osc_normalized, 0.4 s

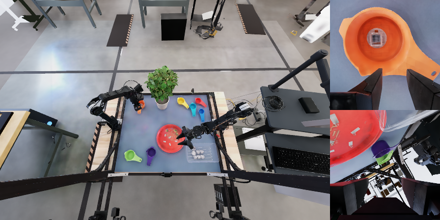R -140 -84 140, -32 87 -38, -86 -10 49, 52. L 201 276 84, 5 -7 -100, -90 -44 -2, 26. Camera -301 19 1035, 43 0 -90, 0 -100 0

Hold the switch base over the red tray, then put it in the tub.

[0.000, 0.000, 0.000, 0.000, 0.000, 0.000, -0.30, 0.052, -0.007, 0.000, 0.001, -0.015, 0.028, 0.35]
